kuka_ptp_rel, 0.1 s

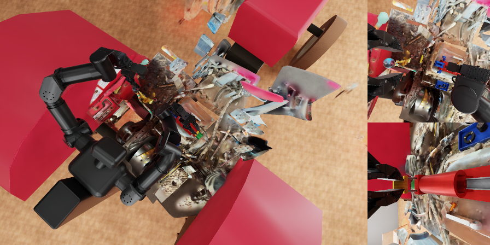R joints -121 -7 141 -93 -16 71 89, 490 -263 263, -4 -73 -68, 100 -5 0, 20. L joints 23 149 47 -89 72 53 -73, 467 173 488, 4 -25 -97, -96 -28 3, 52. Camera 324 -289 1586, 12 10 -99, 66 -76 0

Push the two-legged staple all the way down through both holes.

R: PTP_REL {A1 0.22, A2 -0.04, A3 -0.03, A4 -0.02, A5 0.03, A6 0.24, A7 -0.13}
R: GRIP(7.5)
L: GRIP(52.7)
